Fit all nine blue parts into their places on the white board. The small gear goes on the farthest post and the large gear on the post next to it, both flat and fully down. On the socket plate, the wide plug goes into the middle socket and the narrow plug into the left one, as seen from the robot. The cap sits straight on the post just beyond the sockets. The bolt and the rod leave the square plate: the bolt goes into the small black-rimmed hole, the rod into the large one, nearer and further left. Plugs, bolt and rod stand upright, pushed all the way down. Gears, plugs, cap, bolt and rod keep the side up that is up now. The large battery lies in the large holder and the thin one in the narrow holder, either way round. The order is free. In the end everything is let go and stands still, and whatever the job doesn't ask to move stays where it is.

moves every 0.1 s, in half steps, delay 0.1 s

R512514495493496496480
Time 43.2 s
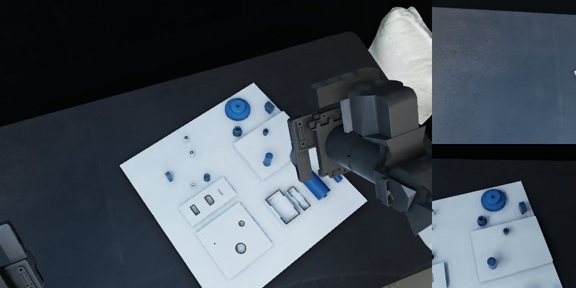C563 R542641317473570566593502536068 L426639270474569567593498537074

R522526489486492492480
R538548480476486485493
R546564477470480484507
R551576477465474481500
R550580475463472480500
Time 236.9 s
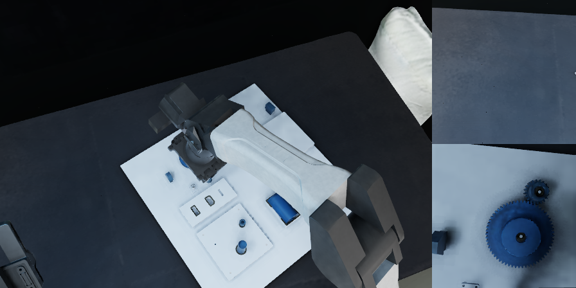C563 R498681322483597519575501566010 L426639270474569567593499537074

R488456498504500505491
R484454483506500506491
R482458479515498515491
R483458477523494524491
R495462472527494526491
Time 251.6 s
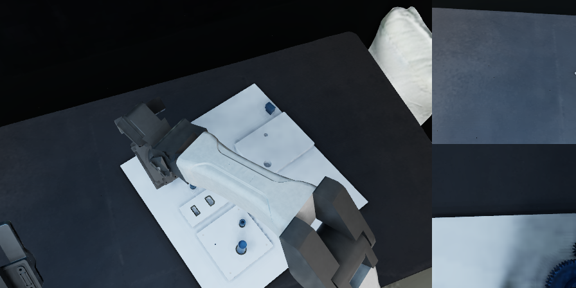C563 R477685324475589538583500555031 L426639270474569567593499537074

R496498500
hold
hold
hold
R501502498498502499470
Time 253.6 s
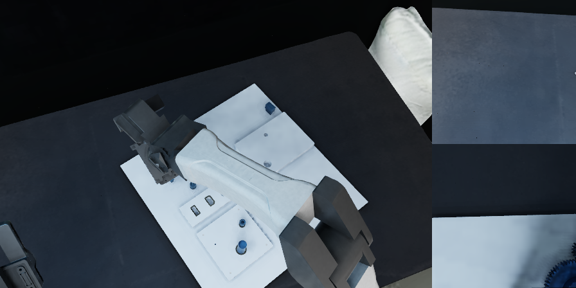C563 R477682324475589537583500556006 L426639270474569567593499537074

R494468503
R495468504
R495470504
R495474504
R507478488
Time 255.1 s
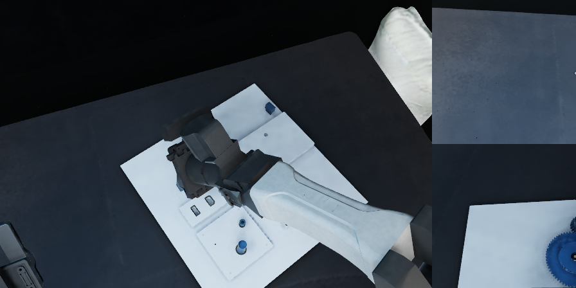C563 R485675315438569539573530562006 L426639270474569567593499537074

R530498448496494516495
R525498454497496510495
R520500468498498504495
R515502476497500496495
R512498482
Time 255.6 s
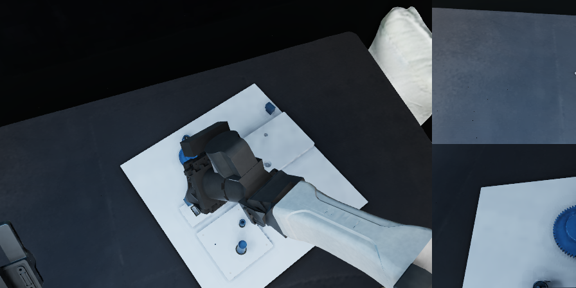C563 R488677309434567535569535563006 L426639270474569567593499537074

R513502484498502495495
R513504489499504493495
R512504491502504492495
R508506493502504492495
R507508492501504489495
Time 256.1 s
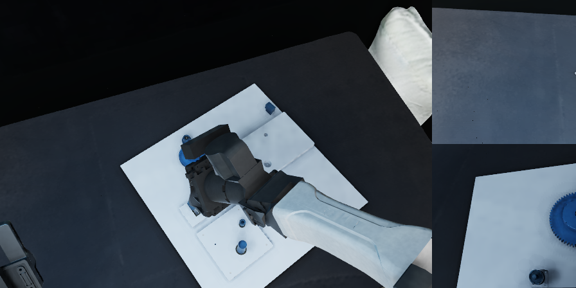C563 R490679307437570534571534562006 L426639270474569567593499537074

R508508493500504491495
R503502499503502495495
hold
hold
hold
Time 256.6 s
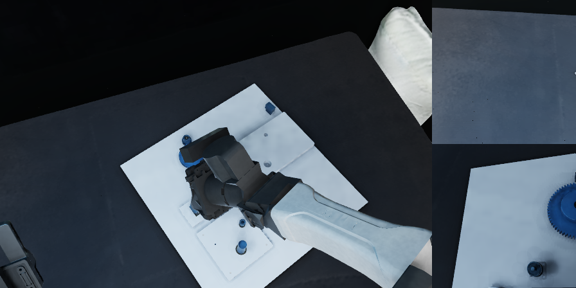C563 R491680306440572533572533561006 L426639270474569567593499537074

R500500500502502496495
R498502499501502494495
R497502501501502494495
R496502503501502494495
R498502504
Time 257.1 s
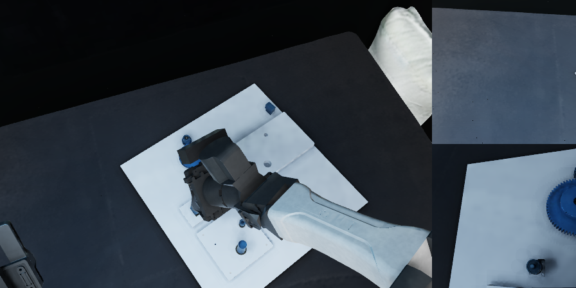C563 R491681306443575534574530560006 L426639270474569567593499537074

R498502504500502496495
R499504502501502494495
R499506502501502494495
R500506500
R501506498
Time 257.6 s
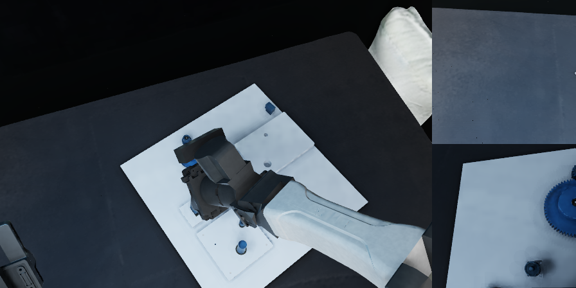C563 R491682306445576534575528560006 L426639270474569567593499537074

R501506498
R501506498
R501506498
R502506496
R502506496
R502506496
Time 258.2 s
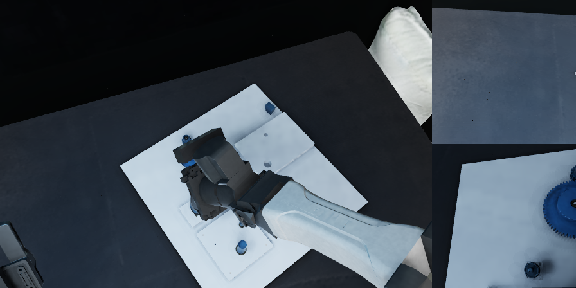C563 R491682307445576535576527560006 L426639270474569567593499537074

R502506496
R502506496
R502506496
R502506496
R502504496
R502506496497500496495
R505506496
R506506494497500494495
R506506494497500494495
R506506494497500494495
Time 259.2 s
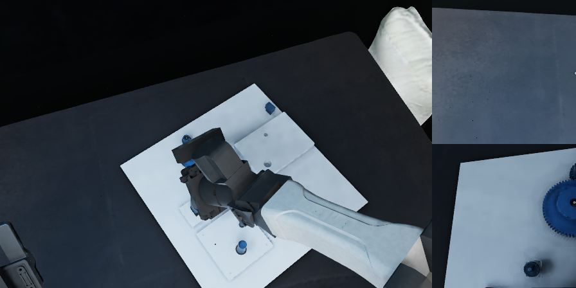C563 R491682306447577535576526559006 L426639270474569567593499537074

R506504494497500494495
R507504495497500494495
R505502496498500495495
R505498498
R505498496500500496495
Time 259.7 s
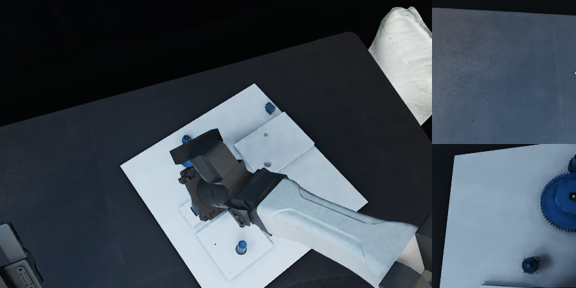C563 R491683306450580534578524558006 L426639270474569567593499537074

R506500497498500495495
R506500497499500493495
R506500497
R506500497
R506498497
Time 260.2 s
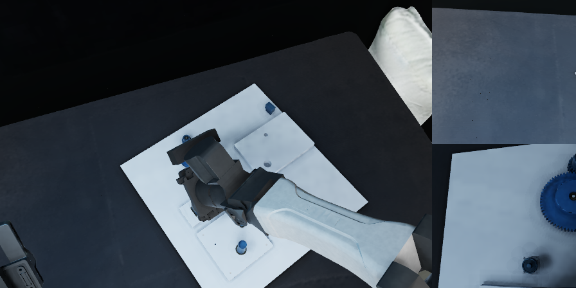C563 R491683306452581535578522558006 L426639270474569567593499537074

R506498497
R505498498
R504498497
R504498497
R504498497
R503498499
R504498497
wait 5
R503500499500500496495
R502500501499498493495
R499502502499500488495
R496506503500500487495
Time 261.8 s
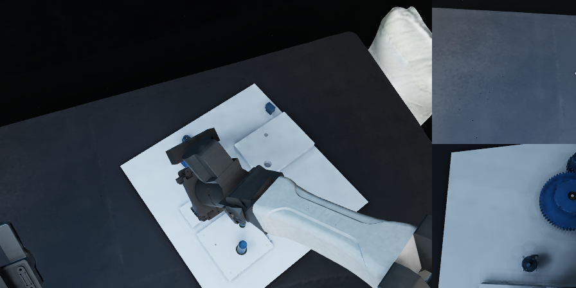C563 R492682306454582534579520558006 L426639270474569567593499537074

R495510504500502487495
R492514507500502487494
R483514514504502488494
R482514517506502489494
R482516517505502491494
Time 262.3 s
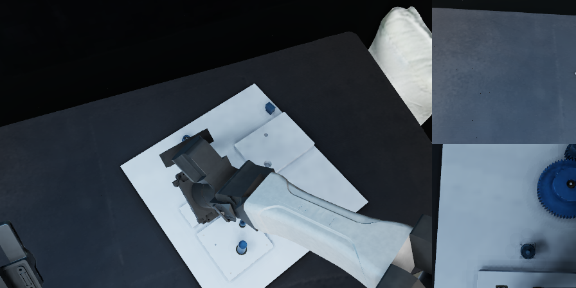C563 R493682304464588532581512558006 L426639270474569567593499537074

R482516517503502490494
R482516517503502490494
R480516516503502490494
R482518517503502490494
R482518517503502490494
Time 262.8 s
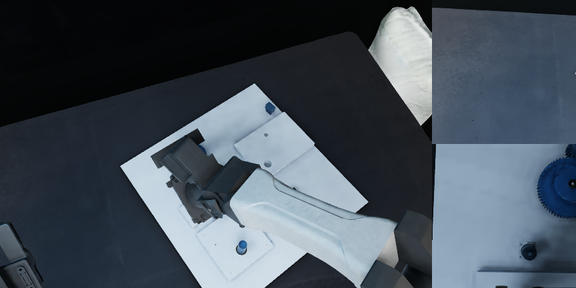C563 R493682304471591531581506558006 L426639270474569567593499537074

R480518516502502492494
R479518518502502492494
R482518517503502495494
R482518517
R482518517
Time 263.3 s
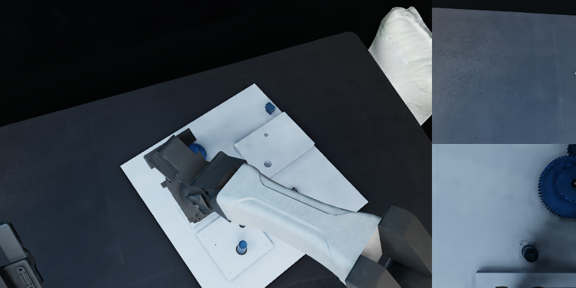C563 R493682304477592530581501558006 L426639270474569567593499537074

R482518517
R482518517
R485516515
R491516509
R492516507
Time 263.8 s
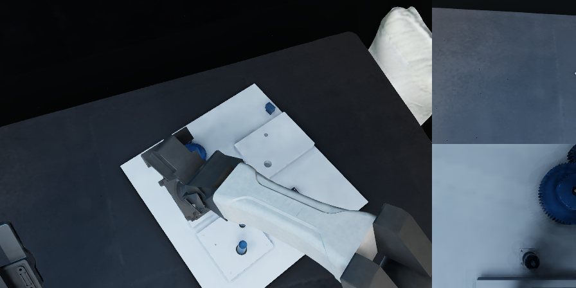C563 R492682305477592531581501558006 L426639270474569567593499537074

R492516507
R492516507
R492516507
R492516507
R492516507
R492516507
R492516507
R492516507
R492516507
R494512506
R497508505
R498506504
R501502503497502501494
R499502502499502497494
R496502500501502494494
R495504502503502490494
R495504502504502488494
R495504502504502488494
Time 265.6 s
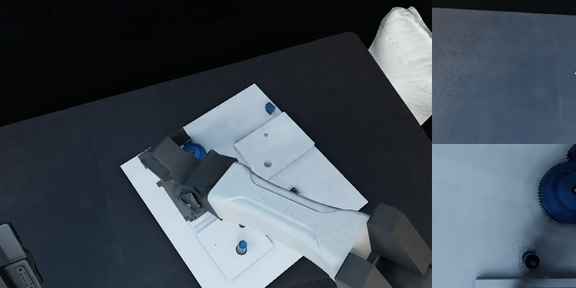C563 R492682305482593532581496559006 L426639270474569567593499537074

R494504503503502490494
R494504503501502489494
R494502503503502490494
R494504503503502490494
R494504503503502490494
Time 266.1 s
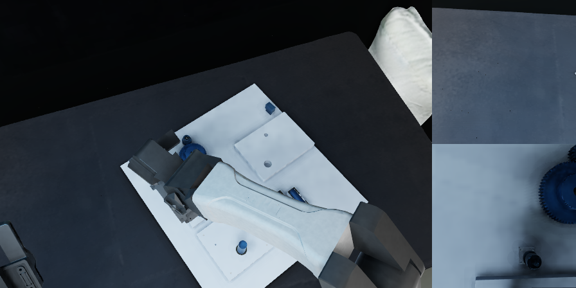C563 R492682305490594533580487559006 L426639270474569567593499537074

R494504503503504490494
R494504503503504490494
R494502503503504495494
R495502504
R495502504
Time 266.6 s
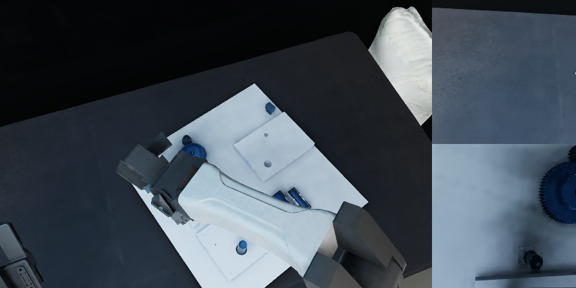C563 R491682305496594535578481559006 L426639270474569567593499537074

R495504504
R495502504
R495502504
R495502504
R495502502
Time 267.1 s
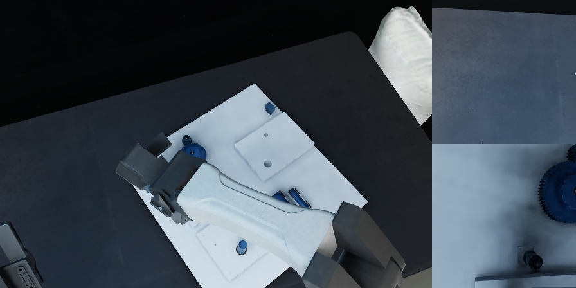C563 R491682305497594535579481558006 L426639270474569567593499537074

R495502502
R497502501
hold
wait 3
R499502502
R498502504
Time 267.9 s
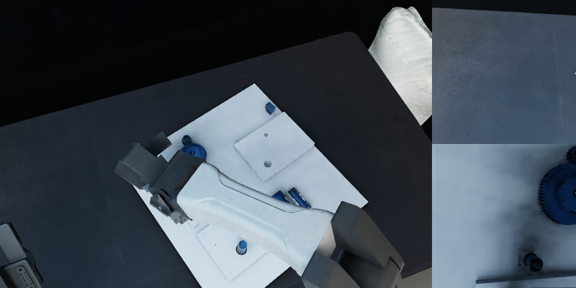C563 R491682305496594535579481558006 L426639270474569567593499537074

R497502501
R493502501
R493502501
R495502502
R496500500
R496498498
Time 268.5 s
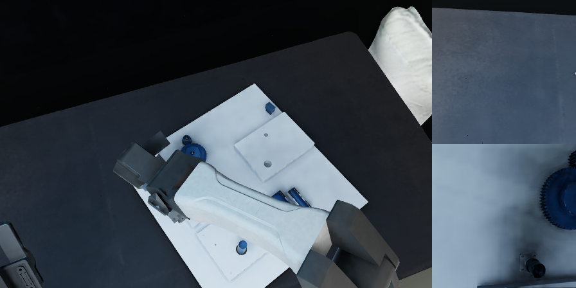C563 R490684306497593535579481558006 L426639270474569567593499537074

R496492500
R496494503497500505494
R496494503497500505494
R494494499496498507494
R496494500497500505494
R496494500497500505494
R496494500
R496494500
R496494500
R496494500
R496494500
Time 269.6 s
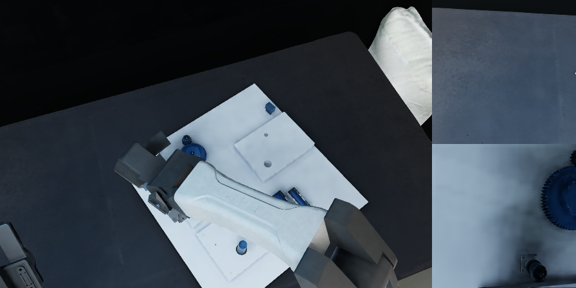C563 R490684306497594534580482558006 L426639270474569567593499537074

R496494500
R496494500
R496492500
R496494500
R496494500
R496494500
R498496499500498504495
R498498499498500508494
R499500497497500510494
